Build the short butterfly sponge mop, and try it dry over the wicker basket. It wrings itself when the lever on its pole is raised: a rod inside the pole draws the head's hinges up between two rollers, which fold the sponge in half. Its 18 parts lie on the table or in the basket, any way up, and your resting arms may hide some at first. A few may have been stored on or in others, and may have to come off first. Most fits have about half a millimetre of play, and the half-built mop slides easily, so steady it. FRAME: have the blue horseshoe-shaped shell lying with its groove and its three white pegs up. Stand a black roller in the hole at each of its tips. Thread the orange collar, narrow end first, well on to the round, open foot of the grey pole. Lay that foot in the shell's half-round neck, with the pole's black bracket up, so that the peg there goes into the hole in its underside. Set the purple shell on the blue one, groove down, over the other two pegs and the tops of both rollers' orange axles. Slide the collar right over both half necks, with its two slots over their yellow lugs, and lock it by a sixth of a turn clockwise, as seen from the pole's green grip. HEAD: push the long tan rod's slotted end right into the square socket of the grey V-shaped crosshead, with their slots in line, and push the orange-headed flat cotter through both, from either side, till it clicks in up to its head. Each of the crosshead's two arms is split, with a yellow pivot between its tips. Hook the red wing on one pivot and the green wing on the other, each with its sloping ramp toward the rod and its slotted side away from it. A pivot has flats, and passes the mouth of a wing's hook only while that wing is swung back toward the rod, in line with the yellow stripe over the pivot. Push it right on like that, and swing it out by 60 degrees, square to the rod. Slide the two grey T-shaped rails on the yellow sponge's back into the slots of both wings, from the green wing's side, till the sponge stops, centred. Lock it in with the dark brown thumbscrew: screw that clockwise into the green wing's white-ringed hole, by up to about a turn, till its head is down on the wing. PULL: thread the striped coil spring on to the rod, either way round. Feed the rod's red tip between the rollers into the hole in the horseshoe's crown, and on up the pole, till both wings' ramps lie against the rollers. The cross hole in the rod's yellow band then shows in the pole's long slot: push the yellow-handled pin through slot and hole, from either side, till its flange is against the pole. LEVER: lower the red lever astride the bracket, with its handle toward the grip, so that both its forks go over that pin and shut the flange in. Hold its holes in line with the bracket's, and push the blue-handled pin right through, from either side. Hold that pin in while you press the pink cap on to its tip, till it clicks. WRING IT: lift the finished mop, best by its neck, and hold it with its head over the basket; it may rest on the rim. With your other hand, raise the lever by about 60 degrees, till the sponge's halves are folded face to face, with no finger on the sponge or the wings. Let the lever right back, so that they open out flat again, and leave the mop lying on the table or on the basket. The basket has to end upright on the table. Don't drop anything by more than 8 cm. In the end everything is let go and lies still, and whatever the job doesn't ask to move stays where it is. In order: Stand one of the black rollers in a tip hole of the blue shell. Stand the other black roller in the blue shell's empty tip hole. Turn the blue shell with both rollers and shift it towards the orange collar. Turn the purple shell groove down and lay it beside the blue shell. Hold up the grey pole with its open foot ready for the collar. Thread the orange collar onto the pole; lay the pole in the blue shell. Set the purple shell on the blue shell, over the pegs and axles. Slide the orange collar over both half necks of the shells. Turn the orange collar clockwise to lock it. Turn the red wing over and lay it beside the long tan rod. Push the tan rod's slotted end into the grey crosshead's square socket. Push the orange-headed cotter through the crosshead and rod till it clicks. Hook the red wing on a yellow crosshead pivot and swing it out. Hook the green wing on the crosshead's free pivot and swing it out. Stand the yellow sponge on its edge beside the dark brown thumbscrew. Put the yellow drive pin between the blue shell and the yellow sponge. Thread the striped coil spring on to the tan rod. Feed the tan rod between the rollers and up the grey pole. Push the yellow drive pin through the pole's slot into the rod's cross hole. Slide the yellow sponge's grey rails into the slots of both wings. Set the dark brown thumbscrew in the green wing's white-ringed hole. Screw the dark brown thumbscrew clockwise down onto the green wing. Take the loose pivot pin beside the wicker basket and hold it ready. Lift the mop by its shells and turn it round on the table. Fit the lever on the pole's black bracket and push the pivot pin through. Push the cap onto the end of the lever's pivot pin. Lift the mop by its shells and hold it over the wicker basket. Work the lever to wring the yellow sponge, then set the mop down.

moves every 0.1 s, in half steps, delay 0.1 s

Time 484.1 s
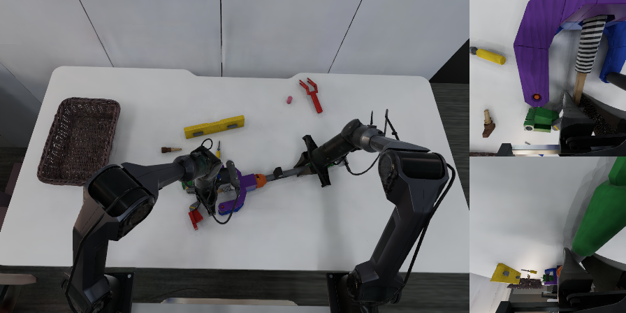C566 R554723334450586491526505404021 L482725313493600495529497404021

R482502494 L573490529514502482490
R482502494 L578490530515502480490
R480502493 L582488530515502478490
R480502493 L580488529517502477490
